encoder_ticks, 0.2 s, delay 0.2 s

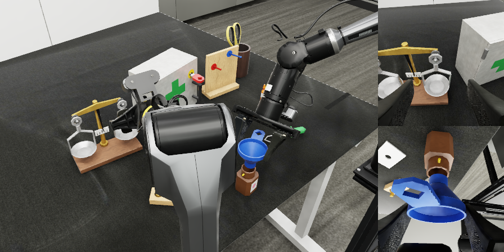R joints 43 92 -59 40 48 94, 200 -17 136, -12 59 -80, -98 -20 0, 70. L joints -26 98 -53 -50 -23 40, 447 138 188, 88 -19 -43, -20 -98 2, 67. Camera -143 470 685, 59 -50 -64, -65 -76 -1
2540,3097,1377,2507,2596,3113,70,1748,3164,1440,1474,1791,2501,67

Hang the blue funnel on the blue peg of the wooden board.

2544,3064,1336,2464,2649,3166,62,1713,3062,1550,1536,1867,2432,68
